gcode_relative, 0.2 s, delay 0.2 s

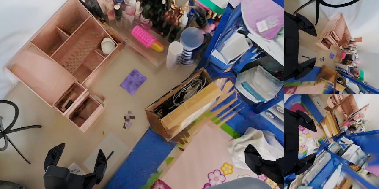R 265 -231 238, 56 7 -83, 16 -99 2, 92. L 274 218 103, 81 -15 -57, -18 -98 1, 92. Camera 167 61 1023, 26 0 -97, -1 -100 0

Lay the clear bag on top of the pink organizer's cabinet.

T2 G91 G1 X-4.6 Y-9.1 Z-13.7 A2.2 B5.7 C-5.5 S85.1
